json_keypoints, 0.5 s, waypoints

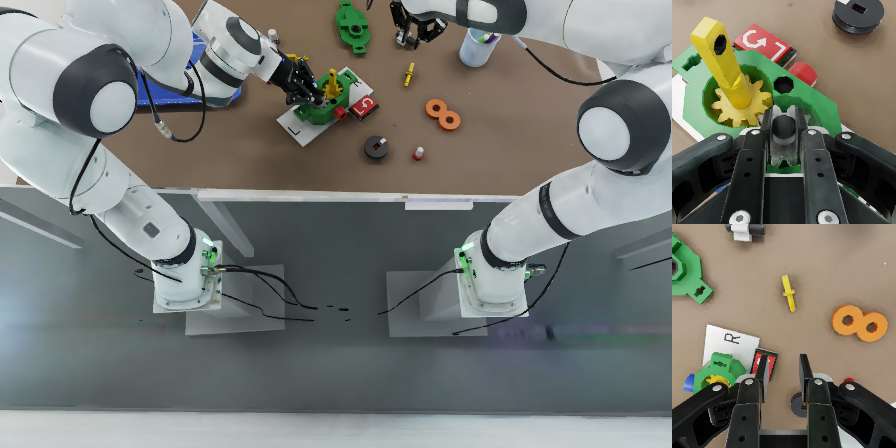R 447 -168 197, 3 2 -100, -52 -85 -3, 30. L 375 58 67, -10 -70 -70, -99 15 -1, 20. Camera -281 14 1001, 31 -1 -95, 1 -100 1
{"right": {"points": [443.1, -170.7, 316.5, 459.9, -146.8, 197.4, 433.5, -189.6, 195.7]}, "left": {"points": [386.8, 142.0, 151.0, 355.2, 60.5, 66.4, 395.0, 54.6, 66.7]}}

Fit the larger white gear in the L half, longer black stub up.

{"right": {"points": [442.4, -171.3, 316.7, 459.9, -147.5, 197.6, 433.0, -190.8, 196.0]}, "left": {"points": [386.6, 141.4, 148.7, 348.5, 61.6, 63.3, 401.8, 54.0, 63.6]}}
